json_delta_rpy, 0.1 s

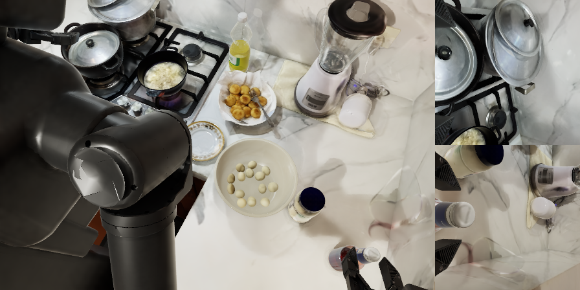R 110 -662 174, 81 7 -59, 9 -100 0, 63. L 373 342 252, 79 -19 -58, -25 -97 -2, 103. Camera -80 -374 870, 40 19 -90, 42 -91 -1

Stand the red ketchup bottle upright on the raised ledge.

{"right": {"position": {"x": 3.0, "y": 0.7, "z": -1.6}, "grip": 0.49}}
